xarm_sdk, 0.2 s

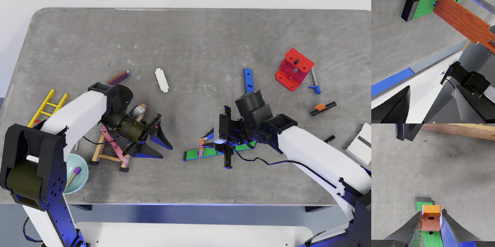R 286 -35 112, 4 70 -71, 100 -5 1, 16. L 258 79 108, -36 -77 -52, 35 -63 69, 41. Camera 13 15 839, 41 1 -91, 2 -100 0
right.set_servo_cartesian([286.0, -34.5, 111.8, 178.9, -44.9, 88.1])
right.set_gripper_position(150)
left.set_servo_cartesian([258.3, 79.2, 107.8, 126.9, 29.8, -4.4])
left.set_gripper_position(396)

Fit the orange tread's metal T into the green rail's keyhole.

right.set_servo_cartesian([291.8, -29.7, 122.4, 176.7, -47.0, 89.6])
right.set_gripper_position(311)
left.set_servo_cartesian([258.3, 79.1, 107.7, 127.0, 29.8, -4.3])
left.set_gripper_position(409)
